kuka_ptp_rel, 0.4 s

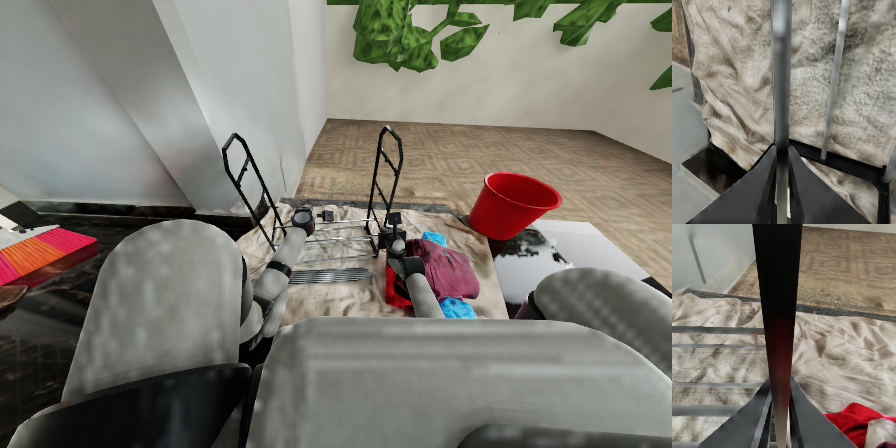R joints 20 6 -8 -112 -5 20 -3, 585 -126 206, 93 14 -33, 15 -99 1, 11. L joints -6 11 -14 -94 -79 23 -65, 630 191 180, 47 8 -88, -87 -13 -48, 8. Torso joints 41. Base. Camera 62 61 758, 70 1 -71, 2 -100 1

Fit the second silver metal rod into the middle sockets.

R: PTP_REL {A1 0.00, A2 0.00, A3 -0.18, A4 0.00, A5 -0.23, A6 0.01, A7 0.18}
R: GRIP(0.0)
L: PTP_REL {A1 -0.12, A2 -0.10, A3 0.31, A4 0.40, A5 0.19, A6 -0.34, A7 0.24}
L: GRIP(0.0)
